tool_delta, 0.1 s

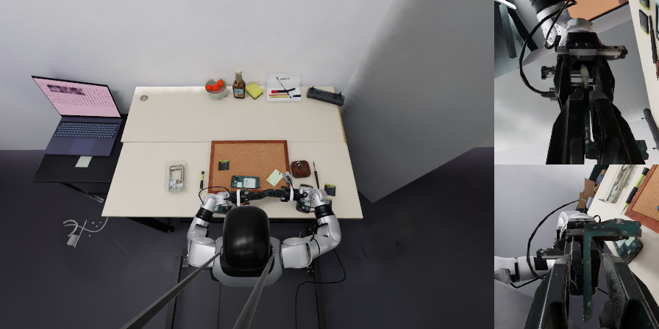R 69 855 288, -99 4 10, 8 90 42, 25. L 63 860 277, 100 -8 5, 5 91 41, 5. Camera 1002, -1 90 44, 100 1 0

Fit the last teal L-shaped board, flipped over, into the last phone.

R499500501500500500493 L500500500500500500495
